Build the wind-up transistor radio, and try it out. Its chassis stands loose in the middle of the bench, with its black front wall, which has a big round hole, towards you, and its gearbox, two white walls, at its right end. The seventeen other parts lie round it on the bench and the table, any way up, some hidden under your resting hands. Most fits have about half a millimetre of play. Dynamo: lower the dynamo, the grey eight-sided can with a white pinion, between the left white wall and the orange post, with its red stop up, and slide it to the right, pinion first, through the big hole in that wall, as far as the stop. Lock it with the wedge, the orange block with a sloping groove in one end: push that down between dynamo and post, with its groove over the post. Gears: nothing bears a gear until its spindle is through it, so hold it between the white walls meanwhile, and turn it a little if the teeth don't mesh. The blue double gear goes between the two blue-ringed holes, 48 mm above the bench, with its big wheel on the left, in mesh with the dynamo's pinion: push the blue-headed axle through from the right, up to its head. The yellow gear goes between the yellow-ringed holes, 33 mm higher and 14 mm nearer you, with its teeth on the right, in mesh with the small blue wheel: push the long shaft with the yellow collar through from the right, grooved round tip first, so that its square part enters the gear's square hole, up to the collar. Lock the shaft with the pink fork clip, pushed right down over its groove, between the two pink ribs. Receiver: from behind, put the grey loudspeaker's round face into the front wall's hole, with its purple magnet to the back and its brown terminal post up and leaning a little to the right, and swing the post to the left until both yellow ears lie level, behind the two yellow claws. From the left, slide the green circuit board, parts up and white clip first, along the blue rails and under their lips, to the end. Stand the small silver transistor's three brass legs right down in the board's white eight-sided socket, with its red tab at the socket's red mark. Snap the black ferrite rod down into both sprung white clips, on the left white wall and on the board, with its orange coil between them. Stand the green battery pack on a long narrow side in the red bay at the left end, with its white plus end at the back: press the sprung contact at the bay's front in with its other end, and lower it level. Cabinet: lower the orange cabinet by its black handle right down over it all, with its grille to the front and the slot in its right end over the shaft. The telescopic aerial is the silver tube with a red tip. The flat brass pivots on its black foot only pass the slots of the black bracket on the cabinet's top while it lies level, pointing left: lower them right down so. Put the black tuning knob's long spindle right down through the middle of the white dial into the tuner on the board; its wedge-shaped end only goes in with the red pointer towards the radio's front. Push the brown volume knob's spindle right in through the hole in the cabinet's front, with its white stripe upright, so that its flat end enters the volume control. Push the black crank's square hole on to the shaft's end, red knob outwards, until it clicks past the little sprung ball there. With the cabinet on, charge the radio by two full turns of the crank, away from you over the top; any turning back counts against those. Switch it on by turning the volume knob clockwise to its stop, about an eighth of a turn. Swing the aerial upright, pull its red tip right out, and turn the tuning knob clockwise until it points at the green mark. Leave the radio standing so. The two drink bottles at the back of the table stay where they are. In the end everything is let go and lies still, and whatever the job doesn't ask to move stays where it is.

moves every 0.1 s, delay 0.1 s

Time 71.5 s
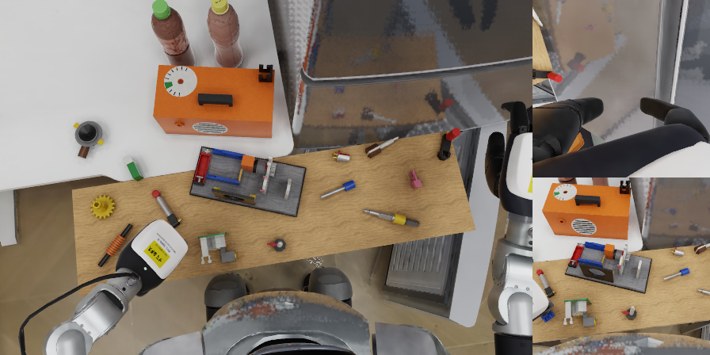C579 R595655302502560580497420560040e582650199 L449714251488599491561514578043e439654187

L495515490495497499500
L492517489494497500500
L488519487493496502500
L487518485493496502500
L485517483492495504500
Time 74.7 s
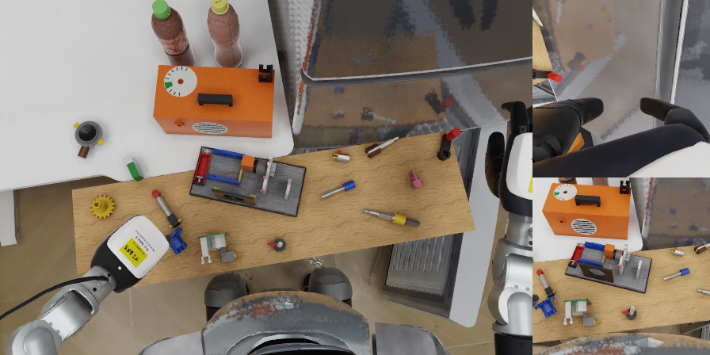C579 R595655302502560580497420560040e582650199 L442708253492600497566508575043e435650190

L496502495498497498500
L497502495498497498500
L498502495498497498500
L498501496498498499500
hold
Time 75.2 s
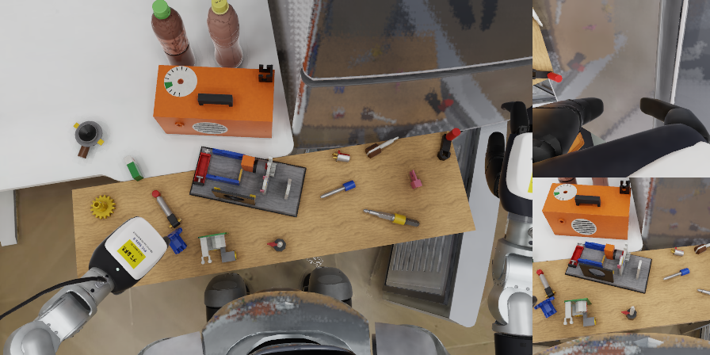C579 R595655302502560580497420560040e582650199 L441709252492600495564509576043e435649189

hold
hold
hold
hold
L500485500
L500471501
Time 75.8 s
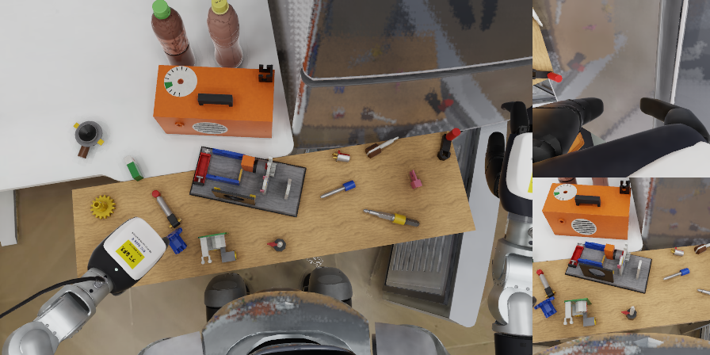C579 R595655302502560580497420560040e582650199 L441708252493600494564509577043e435649189

L505470502506505498500
L512476504511510495500
L513495500513513495496
L510509496511514497500
L508518493509512498500
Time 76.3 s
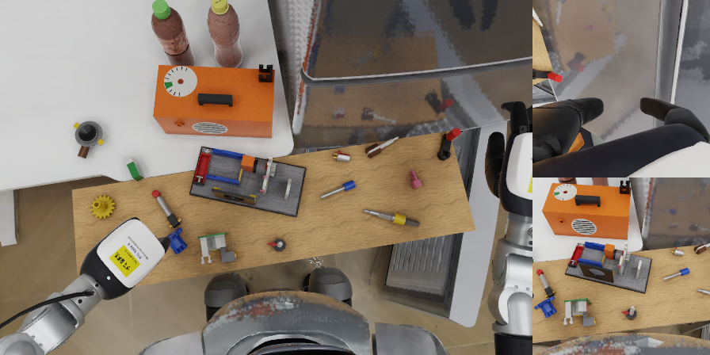C579 R595655302502560580497420560040e582650199 L445699254500599511573493568044e436649188

L506519491506511499500e508507494
L507519492506511499500e504494491
L509517497508511499500
L511516498509511498500
L510515498509510498500
